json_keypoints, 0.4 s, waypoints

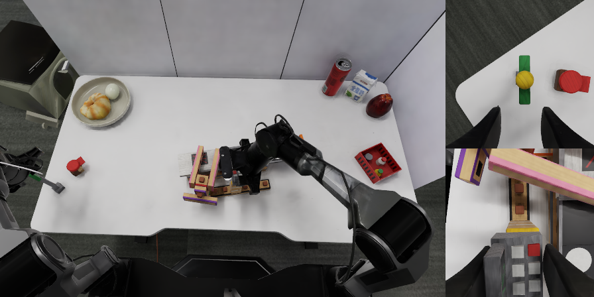R 248 -27 147, -5 30 -95, 98 19 1, 38. L 211 520 192, 19 28 -94, 83 -56 0, 30. Camera 2 0 859, 42 3 -91, 4 -100 -1
{"right": {"points": [254.3, -62.2, 262.0, 220.1, -32.1, 147.2, 276.6, -21.1, 147.8]}, "left": {"points": [188.4, 485.8, 304.5, 232.1, 505.9, 191.8, 190.7, 533.9, 191.8]}}

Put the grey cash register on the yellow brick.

{"right": {"points": [255.7, -62.7, 261.4, 240.6, -28.4, 146.9, 260.2, -24.6, 147.2]}, "left": {"points": [188.5, 485.6, 304.4, 231.5, 506.1, 191.5, 190.7, 534.0, 191.8]}}
